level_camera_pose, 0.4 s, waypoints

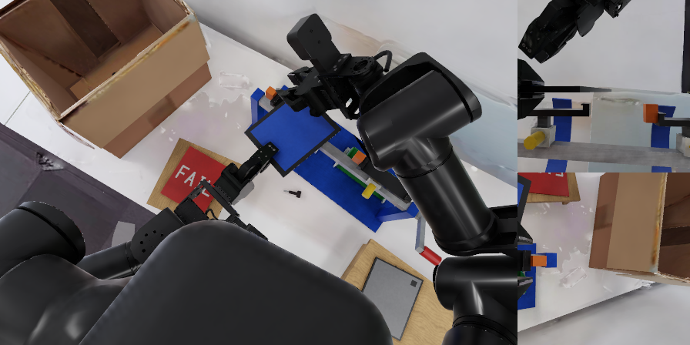R 60 609 296, -50 77 40, 62 0 79, 33. L 25 674 184, 71 -4 70, 7 100 -2, 5. Camera 966, 0 98 20, 100 0 0
R515652324450577540562500579033 L506669296571496570507600498005

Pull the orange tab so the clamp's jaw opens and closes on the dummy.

R515652324449577540562500579034 L513669299562499578503600499000
